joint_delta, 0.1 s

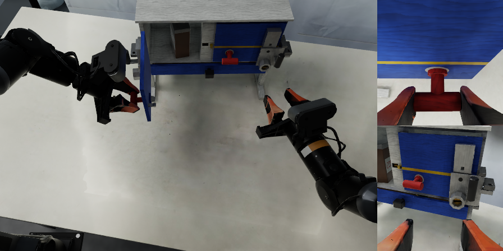R joints 9 93 -24 -14 -54 6, 376 -153 191, 89 43 -15, 44 -90 -1, 48. L joints 1 93 -65 -45 63 100, 338 169 170, 16 -64 -76, -98 -22 -2, 40. Camera 6 -3 704, 47 6 -88, 14 -99 1

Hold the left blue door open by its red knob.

R499497500498502502499 L495497505498492494496
